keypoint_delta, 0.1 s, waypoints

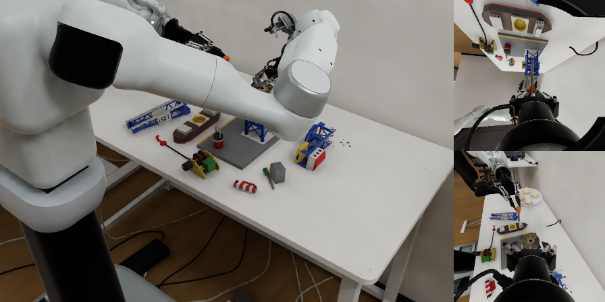R 102 739 1250, -35 79 51, 82 -1 57, 82. L -10 691 1318, 85 26 -46, 48 0 88, 17. Camera 919, 0 61 79, 100 0 0

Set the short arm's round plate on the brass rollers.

R513487465508499525527491510 L500500500493499485509499515
